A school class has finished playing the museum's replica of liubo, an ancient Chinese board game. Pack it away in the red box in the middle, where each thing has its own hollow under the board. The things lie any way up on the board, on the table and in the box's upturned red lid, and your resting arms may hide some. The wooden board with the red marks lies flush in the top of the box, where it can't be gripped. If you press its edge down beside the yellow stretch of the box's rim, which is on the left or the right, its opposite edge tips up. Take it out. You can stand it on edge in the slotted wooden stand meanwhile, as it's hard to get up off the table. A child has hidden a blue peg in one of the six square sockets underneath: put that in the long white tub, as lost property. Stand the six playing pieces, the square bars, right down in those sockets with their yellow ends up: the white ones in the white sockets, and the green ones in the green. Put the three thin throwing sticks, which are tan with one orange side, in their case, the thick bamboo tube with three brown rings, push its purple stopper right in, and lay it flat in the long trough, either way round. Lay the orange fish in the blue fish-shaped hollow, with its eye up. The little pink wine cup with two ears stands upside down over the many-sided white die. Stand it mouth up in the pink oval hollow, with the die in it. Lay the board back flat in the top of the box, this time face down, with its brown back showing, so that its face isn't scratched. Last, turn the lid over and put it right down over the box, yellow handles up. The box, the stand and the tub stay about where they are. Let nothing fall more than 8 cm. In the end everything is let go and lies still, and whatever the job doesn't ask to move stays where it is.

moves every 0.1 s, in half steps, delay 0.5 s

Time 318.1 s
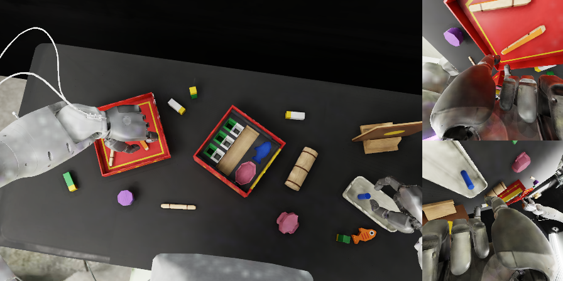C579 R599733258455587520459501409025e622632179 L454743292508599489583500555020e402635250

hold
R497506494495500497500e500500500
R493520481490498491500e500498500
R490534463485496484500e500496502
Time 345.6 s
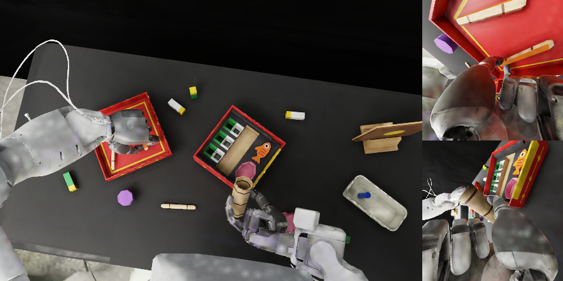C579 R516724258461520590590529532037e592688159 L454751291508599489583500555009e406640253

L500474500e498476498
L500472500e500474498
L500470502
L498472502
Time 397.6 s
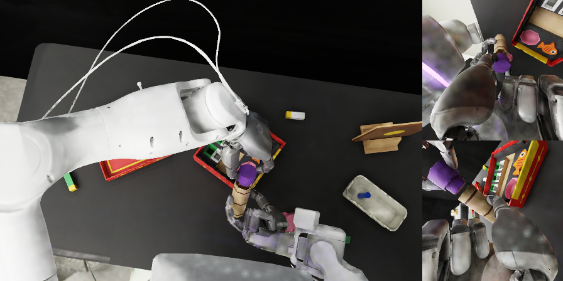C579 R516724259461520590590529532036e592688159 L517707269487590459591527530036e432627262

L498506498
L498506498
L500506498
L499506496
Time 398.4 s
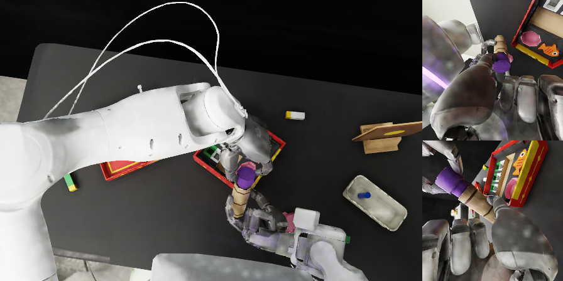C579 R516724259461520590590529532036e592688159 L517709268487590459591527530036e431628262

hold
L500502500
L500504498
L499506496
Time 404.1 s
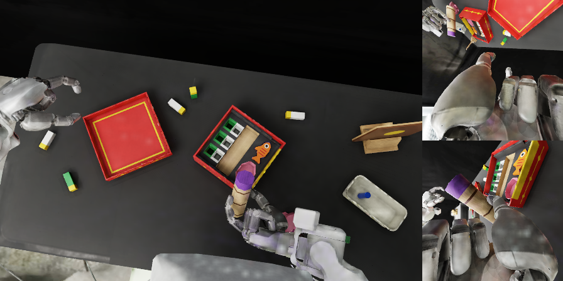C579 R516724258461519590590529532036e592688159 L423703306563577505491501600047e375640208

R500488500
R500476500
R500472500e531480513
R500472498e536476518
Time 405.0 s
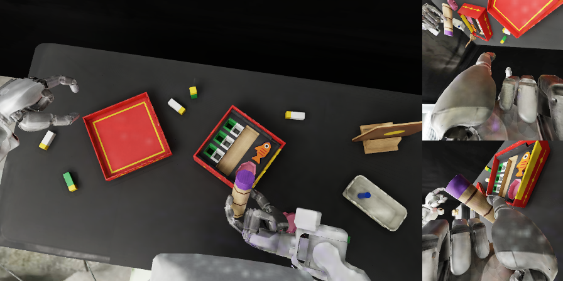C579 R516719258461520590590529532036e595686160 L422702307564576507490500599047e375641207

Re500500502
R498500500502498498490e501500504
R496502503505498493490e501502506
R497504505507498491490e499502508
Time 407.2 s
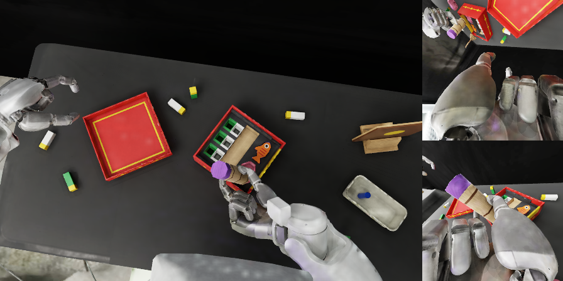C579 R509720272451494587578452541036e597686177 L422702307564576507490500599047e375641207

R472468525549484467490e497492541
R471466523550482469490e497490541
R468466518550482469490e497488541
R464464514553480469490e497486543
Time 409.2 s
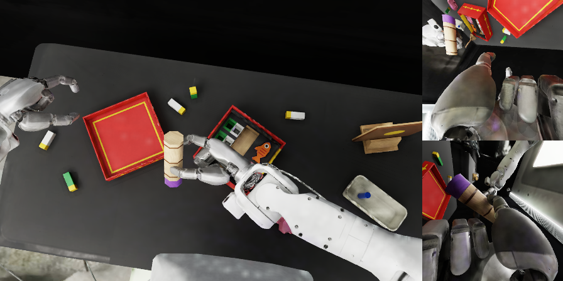C579 R478703274403516483506449414036e593668217 L422702307564576507490500599048e375641207

R526540498540470463490e495464521
R531540503540470463490e495464521
R536538508538470463490e493466519
R541534515537472465490e495466517
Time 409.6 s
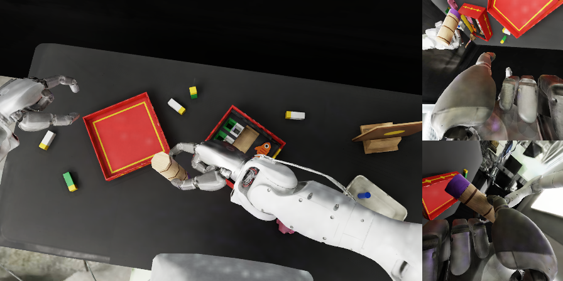C579 R478711269418549472520479404036e592661223 L422702307564576507490500599048e375641207

R546532519535474466490e494466515
R546530523533476466490e494468515
R547526526529476467490e492470514
R549520528527478467490e494470511
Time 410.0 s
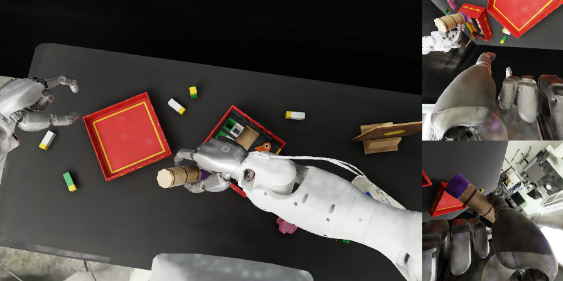C579 R484720269443578475539499408036e591654228 L422702307564576507490500599048e375641207

R550516530527480469490e495470509
R548512532526482471490e495474509
R546508531522484474490e495476507
R542506529520486476490e495478507
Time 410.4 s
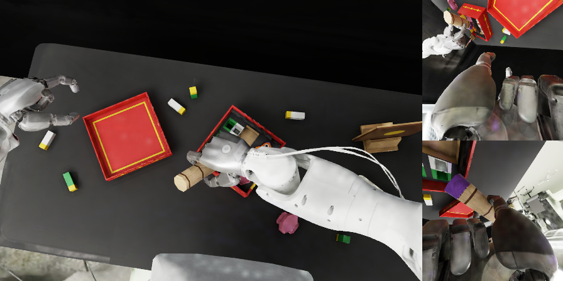C579 R494727274469594488557509419036e590647231 L422702307564576507490500599048e375641207

R540504530519486479490e495480505
R535502527515488481490e497482505
R530500523513490484490e497484505
R526498520512492486490e496486503
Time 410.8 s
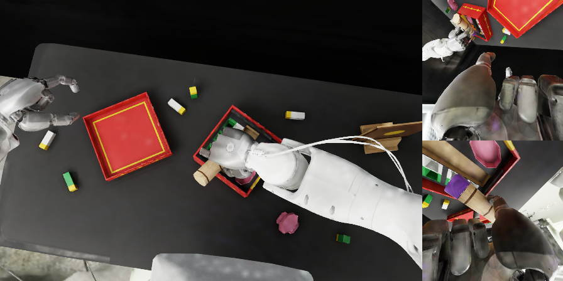C579 R505730280492600504571509430036e588641233 L422702307564576507490500599048e375641207

R519498515508494488490e498490502
R514498512507496491490e498494502
R507498507503498495490e500496500
Re500498500
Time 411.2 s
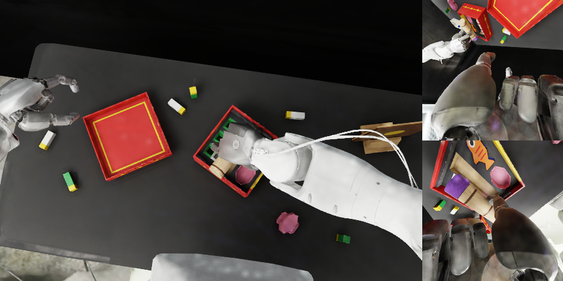C579 R513731286506598517578506438036e588637234 L422702307564576507490500599048e375641207

hold
hold
hold
hold
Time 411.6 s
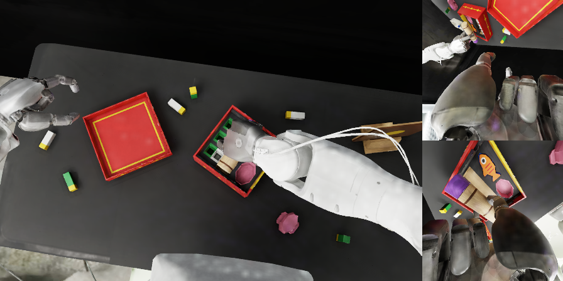C579 R517731289513596523581503441036e587636234 L422702307564576507490500599048e375641207

R500512500
R500524500
R500530500500500502490
R498528500498502502490
R498528500
R498524500500500502490
R500524500
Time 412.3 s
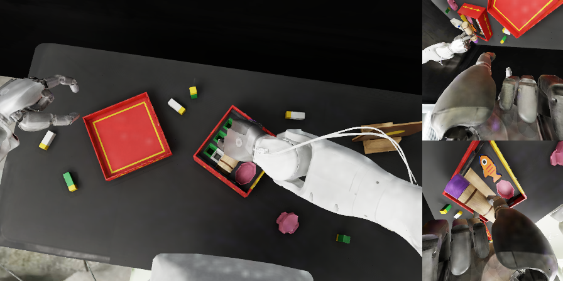C579 R517733289514596523581503441036e587636235 L422702307564576507490500599048e375641207

R500528500500502502490
R498528498
R498526498
R498516500
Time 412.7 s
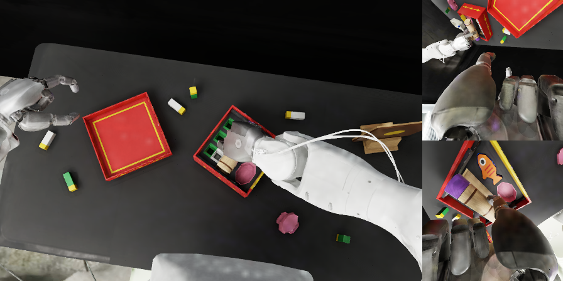C579 R517738289513597522580503440036e585640235 L422702307564576507490500599048e375641207

R500514500
R500518500
R500514500
R500504500498500502515
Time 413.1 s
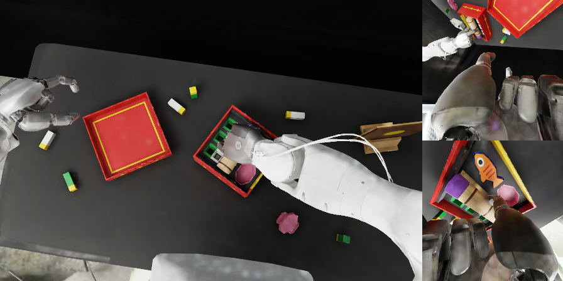C579 R517744289512597523580504440036e584644235 L422702307564576507490500599048e375641207

R500496500500500502515
R500498500500500500515
hold
R500488500
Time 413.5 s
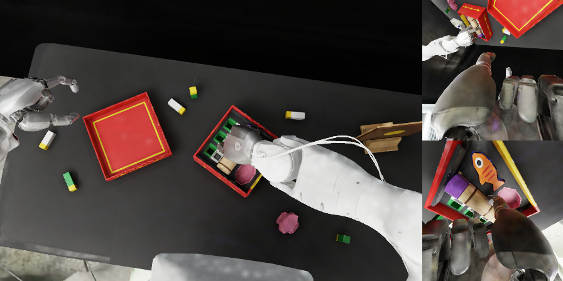C579 R517747289512597523580504440036e582646235 L422702307564576507490500599048e375641207

R500476498
R500470500
R500480502
R500480502
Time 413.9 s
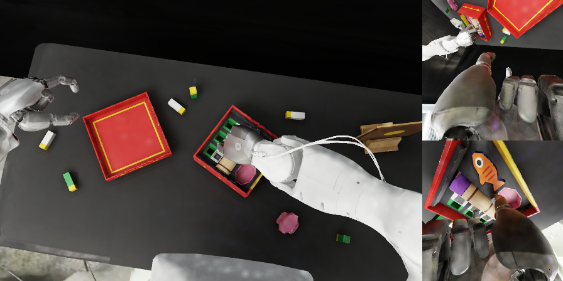C579 R517747290511597522580505440046e583646235 L422702307564576507490500599048e375641207

R500474498
R502478500
R502490502
hold
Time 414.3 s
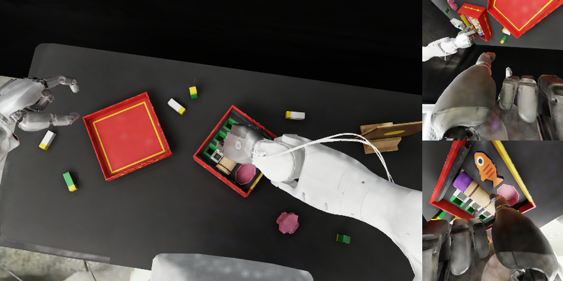C579 R517743289511597522580505440046e584643235 L422702307564576507490500599048e375641207

hold
hold
R510500500498504500500e506498497
R535496502494510501500e517490491
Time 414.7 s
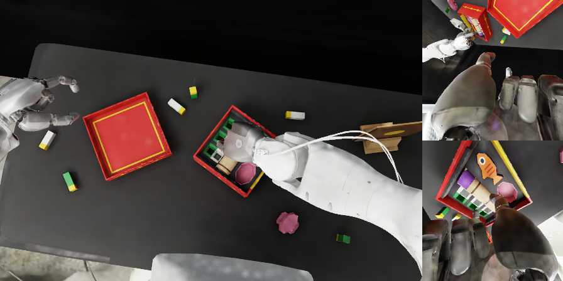C579 R517739289511597522580505440046e585641235 L422702307564576507490500599048e375641207

R567492503490520504500e533480482
R598484504487530506500e548472472
R620476502482538511500e558466460
R632468498480544516500e566464448
R639460493483550521500e568462436
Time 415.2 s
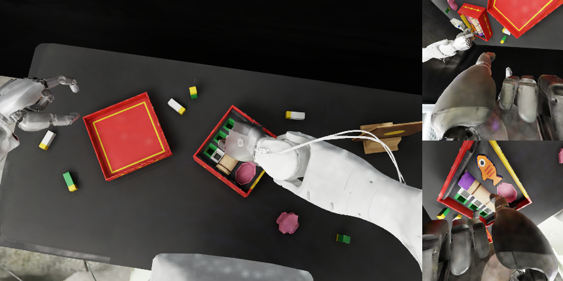C579 R519738290511597521578504438046e587640234 L422702307564576507490500599048e375641207

R640450488484556527500e568462425
R633442485487560533500e567466416
R625438483492560538500e559472407
R616436480497560541500e553480404
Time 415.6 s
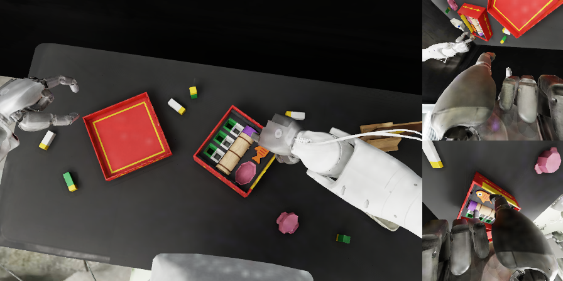C579 R540734289508599506561500421046e597634227 L422702307564576507490500599048e375641207

R604436480501558542500e544488403
R592440480503554544500e535496405
R580444480507548541500e526502414
R568452482508542537500e517504424
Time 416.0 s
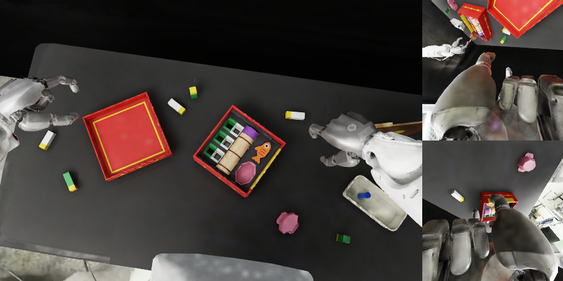C579 R568724286486599496524499403046e611627211 L422702307564576507490500599048e375641207

R555460487509534531500e512508437
R541472489508526523500e506508454
R525484492504516513500e504504473
R510494496501506504500e500502490
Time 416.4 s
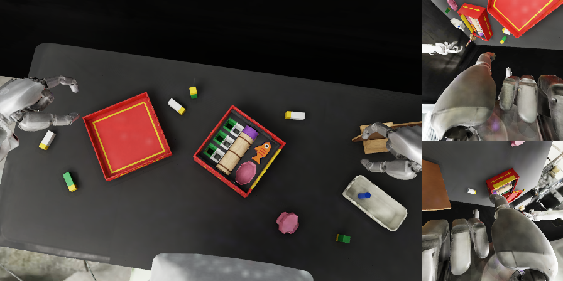C579 R589711282456589508482500402046e619624192 L422702307564576507490500599048e375641207

hold
hold
hold
hold
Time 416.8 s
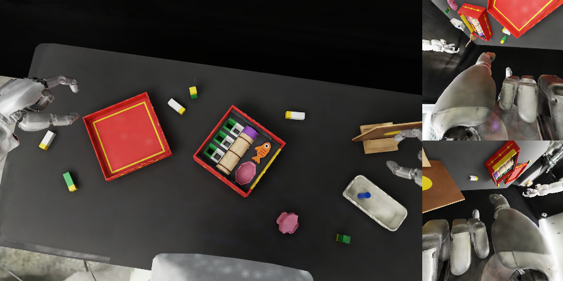C579 R599704279442578525460500408046e622625180 L422702307564576507490500599048e375641207

L498506500499502506500e501498504
L494522501495506521500e503486518
L490544502489512540500e509470539
L489566504484520560500e517462564
L488570514486526573500e531460584
L497578521490532583500e545470598
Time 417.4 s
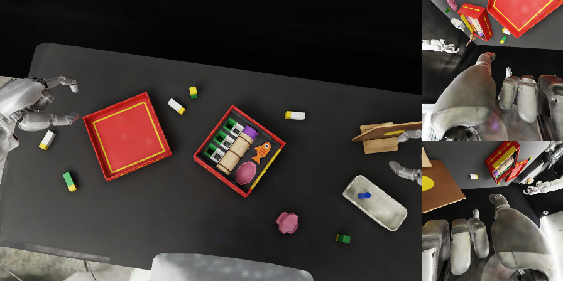C579 R600703279442577526459500409046e622626179 L422702307564577506490500599048e375641208

L518576533496538584500e561486609
L547576541502544583500e578506614
L583572545511548575500e591528608
L619570541519550562500e599550595
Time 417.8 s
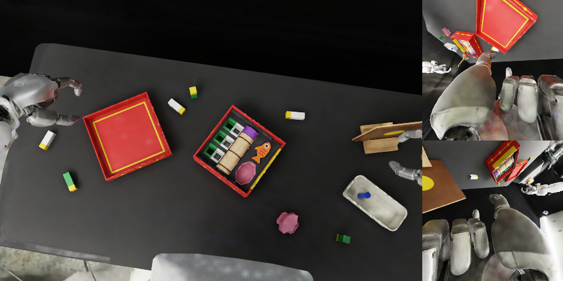C579 R600703279442577526459500409046e622626179 L419713308533594494500506600048e378635218

L651566527524550549500e604564578
L668558510526546536500e603574558
L671548493526540524500e596574538
L655538480522532512500e581566523
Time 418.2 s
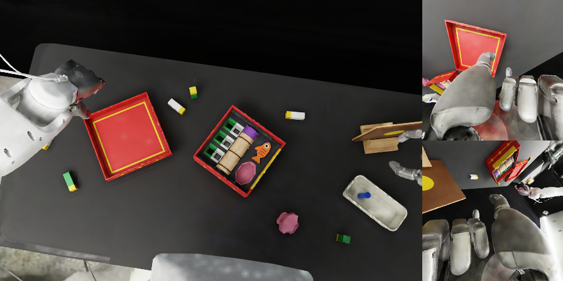C579 R600703279442577526459500409046e622626179 L425728317469595495522512597048e392634240

L620526478517524505500e561552510
L570514484511514502500e535532504
L527506491e514512502
L504502497
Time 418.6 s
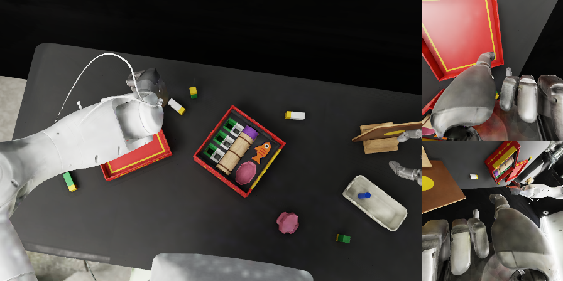C579 R600703279442577526459500409046e622626179 L456740322443577528551507586048e412646255

L500500500
hold
hold
hold
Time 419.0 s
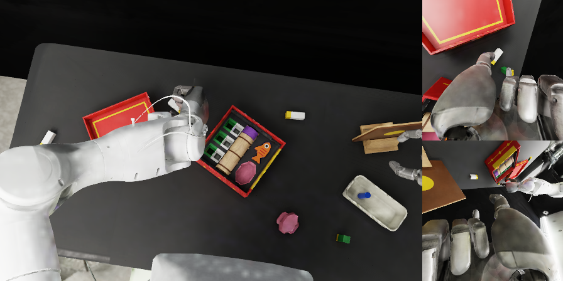C579 R600703279442577526459500409046e622626179 L477744319445571544563500578048e423656258

hold
L500512500500498500485
L500524500500498500485
L502530498500500500493
L502528500
L502526500
L502522500
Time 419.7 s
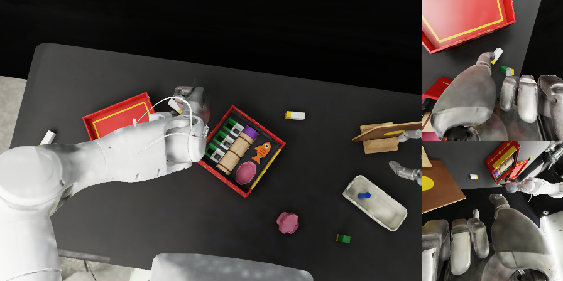C579 R600703279442577526459499409046e622626179 L477745319445571544563500578045e424656258

L500520500
L500514500e511498504
L502512500e513496504
L502512502
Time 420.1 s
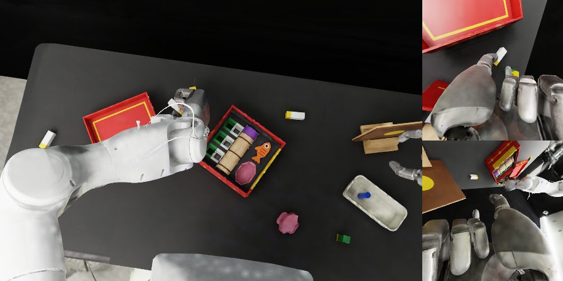C579 R600703279442577526459499409046e622626179 L477750319445571544562500578034e426659257

L500514500
L500514500
L502512500
L502510498
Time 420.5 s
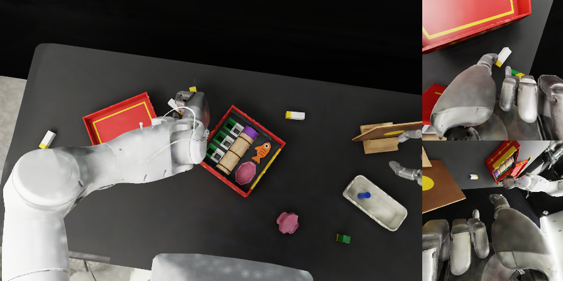C579 R600703279442577526459500409046e622626179 L478754319445571544562500578034e429661257

L500510498
L500510500
L500506500
L502502500500502500466
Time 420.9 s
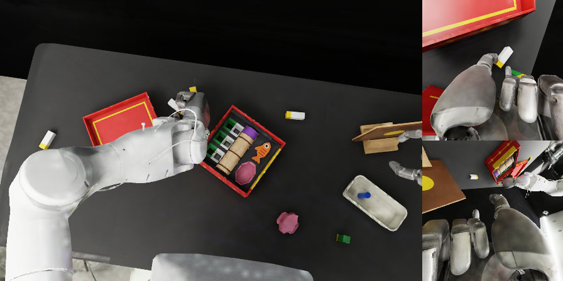C579 R600703279442577526459500409046e622626179 L478757319445571544562500578034e430662257

L500500500500500500466
L500500500500500500488
L500500500500500500488
L500500500500500500488
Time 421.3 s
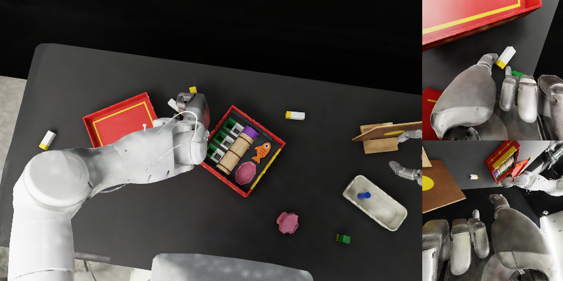C579 R600703279442577526459500409046e622626179 L478759319445571544562500578034e431663257

L500488500
L500476500
L498478500
L498490500
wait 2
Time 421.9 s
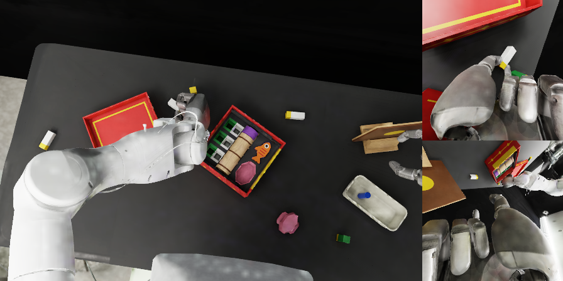C579 R600703279442577526459500409047e622626179 L478758319445571544562500578014e431663257

hold
L499496496495498497490e494496501
L501488484479490485490e480482501
L511470468463484472490e462468500
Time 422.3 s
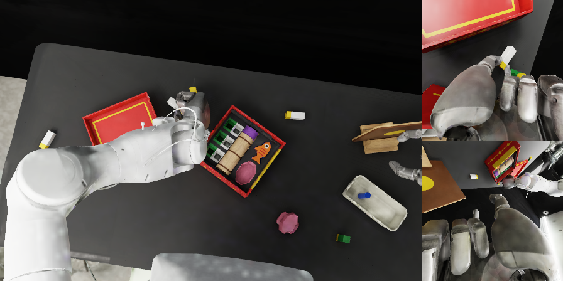C579 R600703279442577526459500409047e622626179 L478755319445571544562500578014e429661257

L525444457453482461490e447456499
L542418448449486452490e440450494
L557392444452490445490e439450488
L560380447459496448490e445456485
L550390457470500456490e457466485
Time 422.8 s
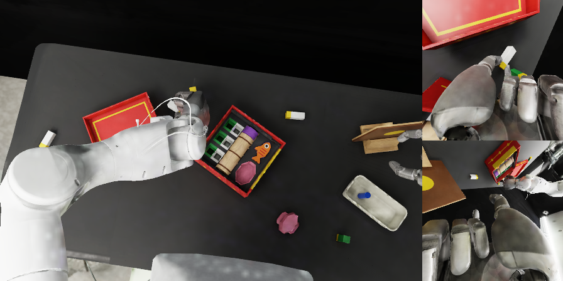C579 R600703279442577526459500409047e622626179 L478753316449579533558504581014e426658257

L530428473483502472490e472480489
L510472490494500489490e489492496
L502496498
hold
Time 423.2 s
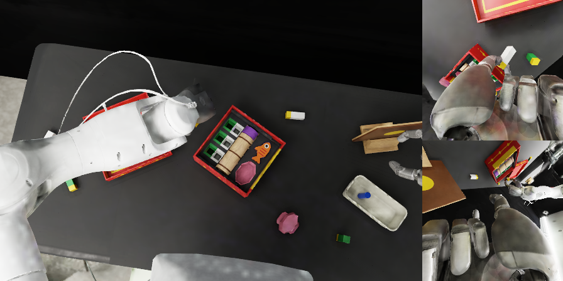C579 R600703279442577526459500409047e622626179 L489734304480598496555515582014e415649256

hold
hold
L507506495495502495490e502506500
L521522480486500478490e499526494
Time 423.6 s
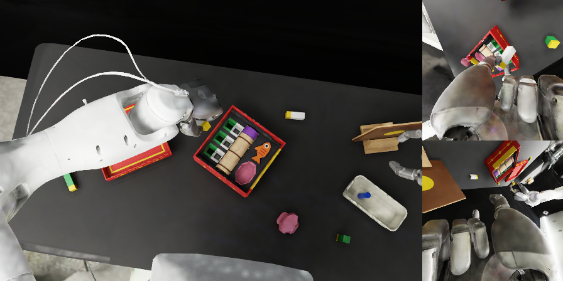C579 R600703279442577526459500409047e622626179 L494722299497599485557514581014e409645254

L536540461475498460490e494548487
L538550451471496448490e492564479
L532548452474494442490e489570471
L516544461478492443490e488570464
L501540467486490452490e488562464
L492532475492490463490e490546467
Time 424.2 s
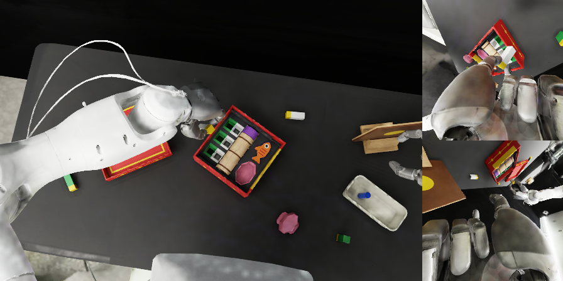C579 R600703279442577526459500409047e622626179 L498725296509597478559513580014e409648253

L489520486496492478490e492528479
L495510495499496492490e497510492
hold
hold
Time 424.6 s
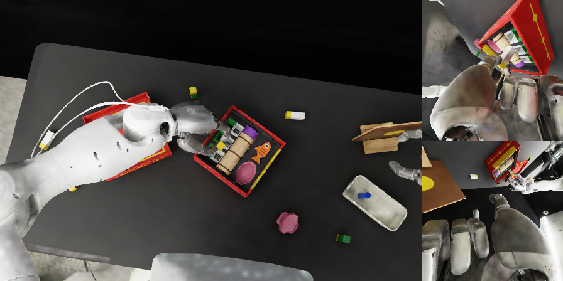C579 R600703279442577526459500409047e622626179 L503734288548580464558502581014e407661247

hold
hold
L500504498500494500490
L500508498498488500490
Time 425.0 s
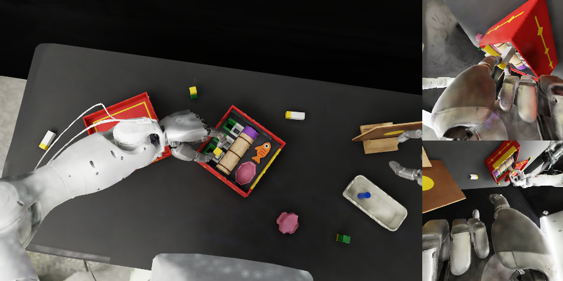C579 R600703279442577526459500409047e622626179 L502738286560572465554496584014e405667243

L498510498498488502490
L500508498
L500508498
L500508500
L500508500
L500508498
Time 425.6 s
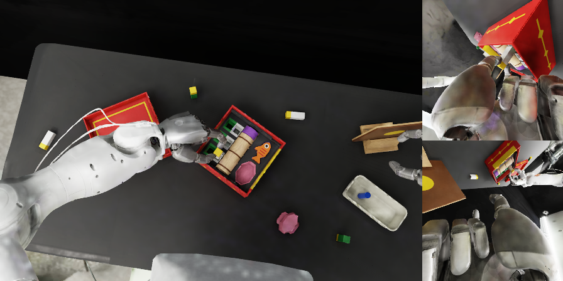C579 R600703279442577526459500409047e622626179 L502738285562571467550497587014e405667242

L500506498
L500506500
L500506500
L500506500
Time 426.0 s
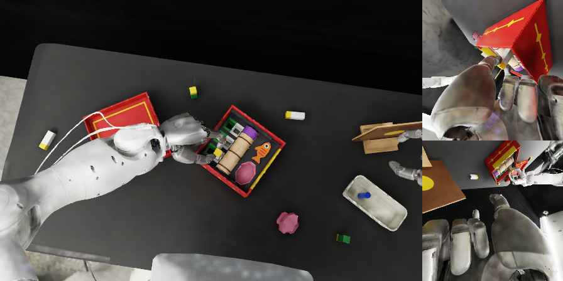C579 R600703279442577526459500409047e622626179 L502740285562572469548497588014e405668242

L500508500
L500508498
L500506498
L500506500
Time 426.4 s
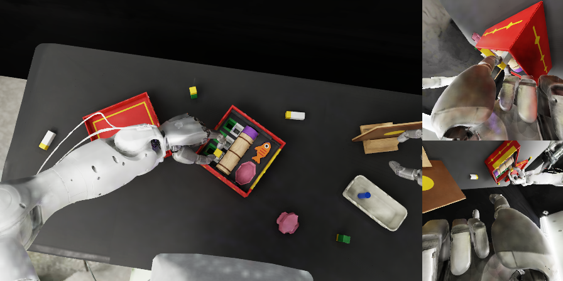C579 R600703279442577526459500409047e622626179 L502741285562572468548497588014e405669242

L500506500
hold
hold
hold
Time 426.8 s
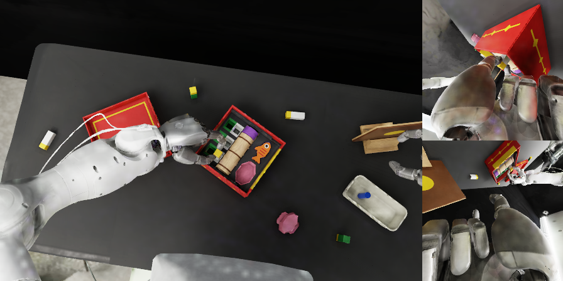C579 R600703279442577526459500409047e622626179 L502742285562572468548497588014e406669242

hold
L500500500500500500516
L500500500500500500516
L500500500500500500514
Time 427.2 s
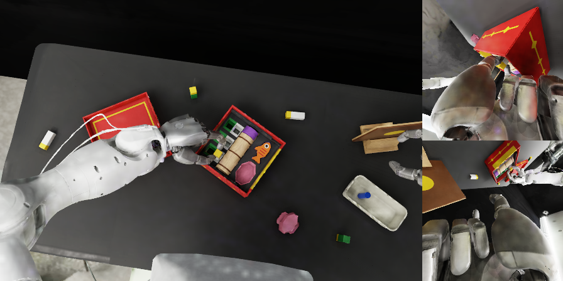C579 R600703279442577526459500409047e622626179 L502743285562572468548497588014e406670242

hold
hold
hold
hold
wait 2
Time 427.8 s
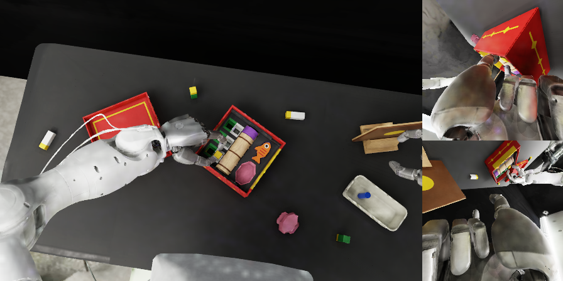C579 R600703279442577526459500409047e622626179 L502743285562572468548497588025e406669242

L500488500
L500476500
L498472502
L498476502
L498474502500500500507
L498472500500500500507
L498472502
L498472502
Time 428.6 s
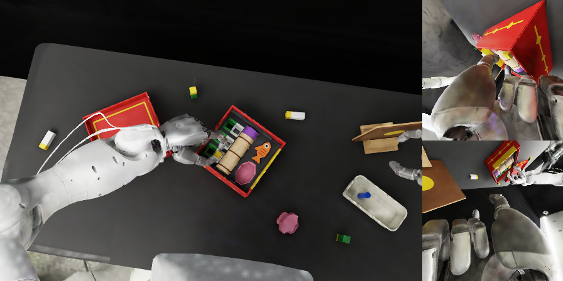C579 R600703279442577526459500409047e622626179 L502740285562572468548497587026e405668242

L498472502
L498484502
L498496502
hold
